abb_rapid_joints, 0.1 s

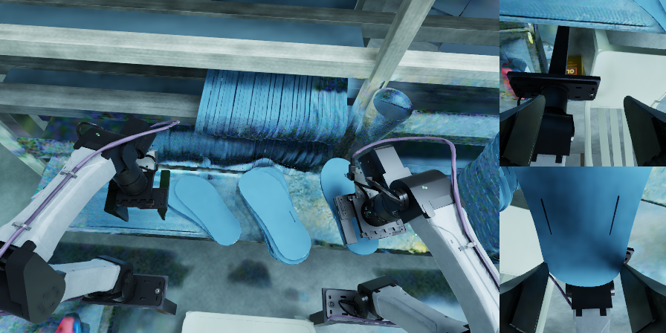R joints 21 61 65 -84 1 7, 130 -258 191, 16 4 -99, 25 -97 0, 78. L joints -13 74 63 -79 1 -19, 157 259 152, -1 -2 -100, 10 -99 2, 87. Camera -93 1 858, 50 1 -87, 7 -100 3
T_ROB_R: MoveAbsJ [21.2,61.2,64.7,-83.7,1.2,6.6], vmax, fine, tool0;
T_ROB_R: g_MoveTo 78.4;
T_ROB_L: MoveAbsJ [-12.9,73.8,62.5,-78.8,1.3,-18.5], vmax, fine, tool0;
T_ROB_L: g_MoveTo 86.7;

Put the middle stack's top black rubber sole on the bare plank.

T_ROB_R: MoveAbsJ [7.1,57.7,58.2,-80.8,-0.8,-5.0], vmax, fine, tool0;
T_ROB_R: g_MoveTo 37.9;
T_ROB_L: MoveAbsJ [-22.8,73.9,67.4,-83.3,0.8,-35.4], vmax, fine, tool0;
T_ROB_L: g_MoveTo 86.8;
